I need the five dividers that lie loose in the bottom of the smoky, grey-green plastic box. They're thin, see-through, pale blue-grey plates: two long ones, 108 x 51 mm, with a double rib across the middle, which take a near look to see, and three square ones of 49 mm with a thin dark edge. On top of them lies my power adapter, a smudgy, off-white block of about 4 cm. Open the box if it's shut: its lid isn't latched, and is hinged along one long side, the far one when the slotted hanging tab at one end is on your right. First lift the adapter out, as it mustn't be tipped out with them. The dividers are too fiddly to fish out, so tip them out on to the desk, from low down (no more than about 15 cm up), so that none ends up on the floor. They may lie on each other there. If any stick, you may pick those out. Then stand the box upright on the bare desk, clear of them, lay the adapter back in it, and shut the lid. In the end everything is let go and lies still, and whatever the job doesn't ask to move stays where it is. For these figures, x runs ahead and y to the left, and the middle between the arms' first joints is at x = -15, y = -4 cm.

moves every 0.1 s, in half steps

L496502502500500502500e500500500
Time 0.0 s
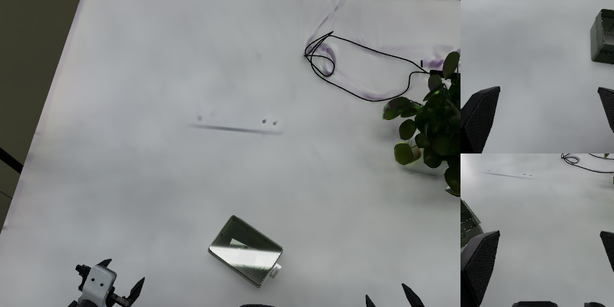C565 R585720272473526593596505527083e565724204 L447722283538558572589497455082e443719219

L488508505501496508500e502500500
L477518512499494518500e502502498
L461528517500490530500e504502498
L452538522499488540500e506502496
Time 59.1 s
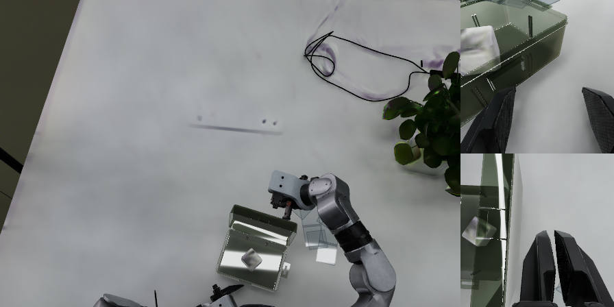C565 R527726323443581513526503596005e568689275 L516759271582538543547500412055e442715259

R499504508
R498506506
R497506506502500498500
R497506508
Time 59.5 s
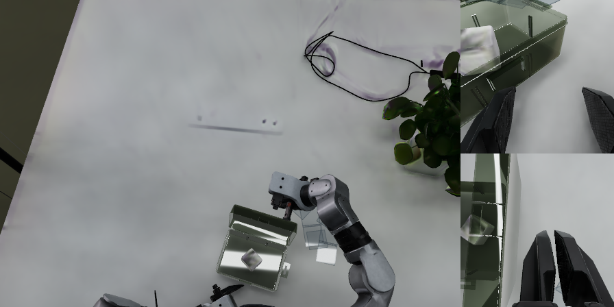C565 R528728323443581513526503596005e568690275 L516759271582538543547500412055e442715259

R497508506
R498504506
R498500504
R497496506
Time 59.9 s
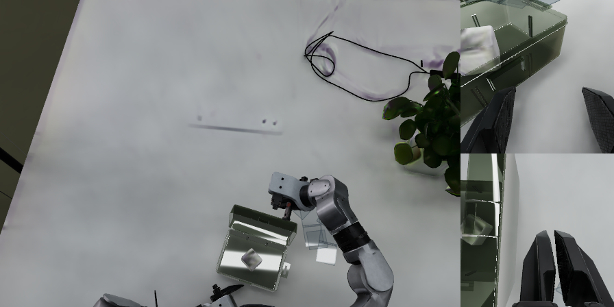C565 R528729323444581513527503596005e568691275 L516759271582538543547500412055e442715259

R496496504
R496496504
R496494504
R498494504
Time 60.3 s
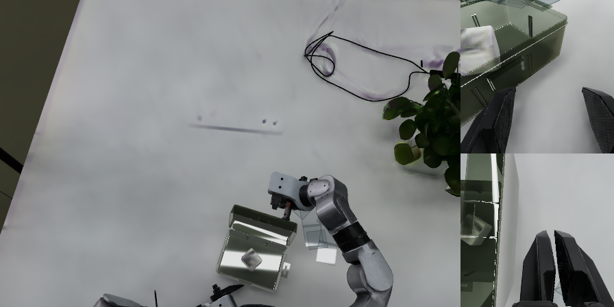C565 R528729323444582514527502596005e568691275 L516759271582538543547500412055e442715259

R498494504
hold
hold
hold
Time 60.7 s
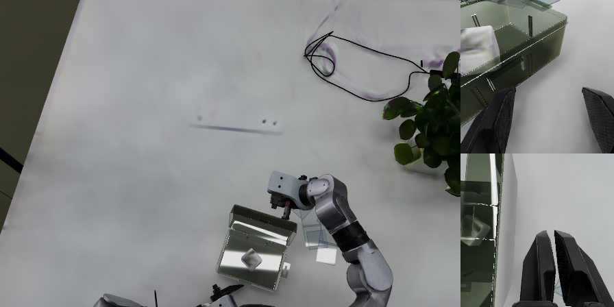C565 R527729324444582514527501596005e568691275 L516759271582538543547500412055e442715259

hold
R491500485
R483500469
R478498456
R476494452
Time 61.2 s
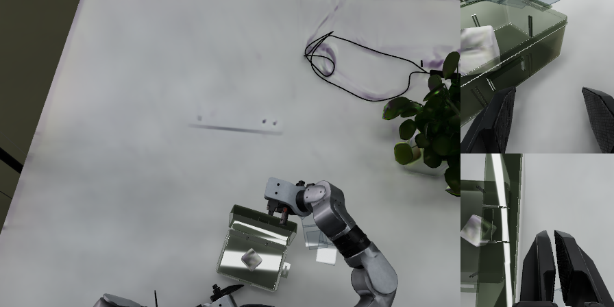C565 R526729319446583515527500596005e570691274 L516759271582538543547500412055e442715259

R478492452
R480490449
R480494447
R482496447
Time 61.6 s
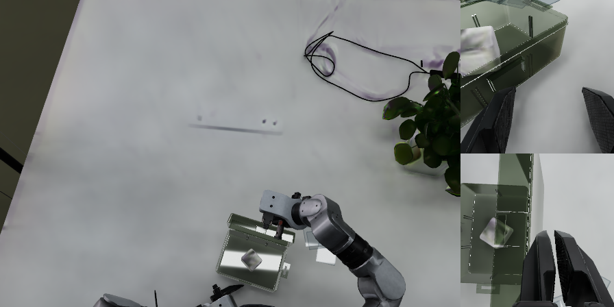C565 R523728313445582515527500596005e573691272 L516759271582538543547500412055e442715259

R481500441
R481504435
R476514426
R476524422
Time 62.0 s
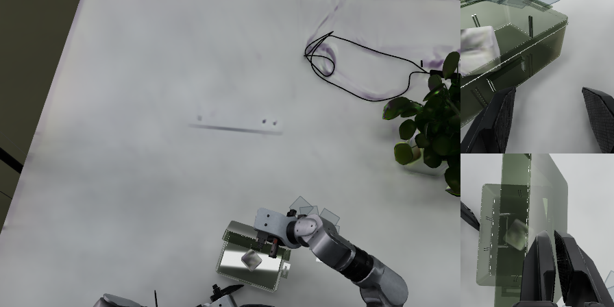C565 R519730302445582515528500596005e575696269 L516759271582538543547500412055e442715259

R481520437
R483528443
R485540445
R486538449
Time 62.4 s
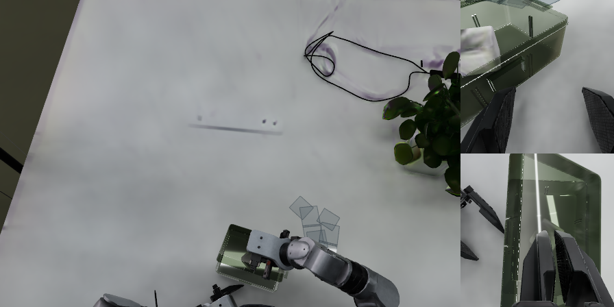C565 R516736292445582515527501596005e574704267 L516759271582538543547500412055e442715259

R489544459
R491556463e508526477
R491570463e514522473
R489568467
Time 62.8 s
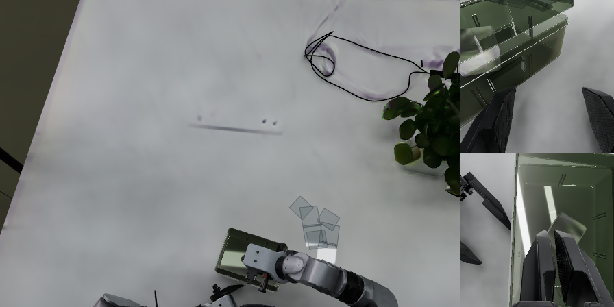C565 R515745287445582515528500596005e575709264 L516759271582538543547500412055e442715259

R490544475
R495522488
R507518485496500494500
R509518485494500495500
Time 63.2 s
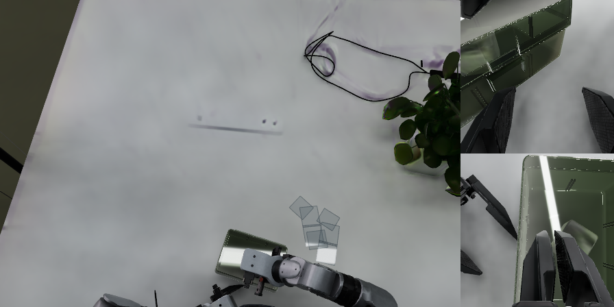C565 R512746286442580517527499596005e576710262 L516759271582538543547500412055e442715259

R523478484494500495540
R537440483494500495540
R566420476494500498540
R585422479496498502540e576412444
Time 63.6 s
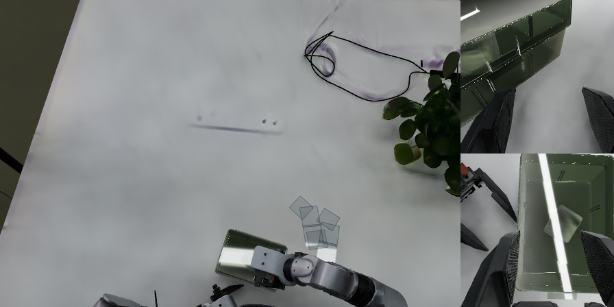C565 R522737286446583517529499596056e580704261 L516759271582538543547500412055e442715259

R603432478496498500533e583400411
R592432476496494504518
R551454486498494506505
R518476495502496506500
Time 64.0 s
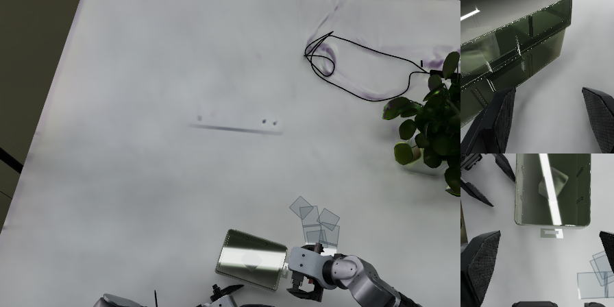C565 R537728283447584516529500596082e591689247 L516759271582538543547500412055e442715259

R492494497500496506500
hold
R502504498
R504504498
R502504498
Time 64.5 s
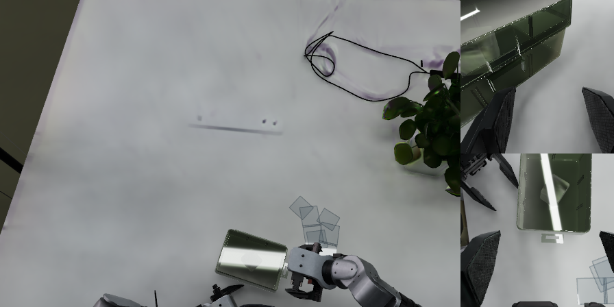C565 R536727283445582515527500596082e591689247 L516759271582538543547500412055e442715259

R502502498
hold
hold
L493472483500500500526
